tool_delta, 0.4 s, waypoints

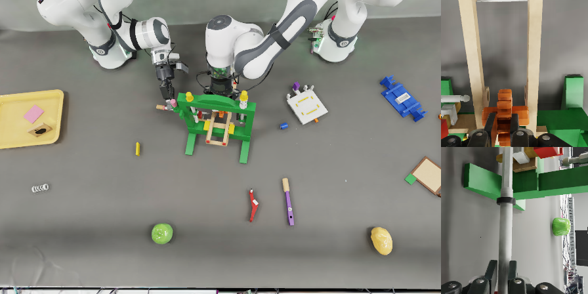R -255 999 523, 12 41 -91, -7 -91 -42, 12. L -32 930 485, -2 97 -23, 99 -2 -15, 15. Camera 1061, -4 95 32, 100 4 0

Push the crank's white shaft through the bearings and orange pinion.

R500500500500500500488 L504500513500500500485
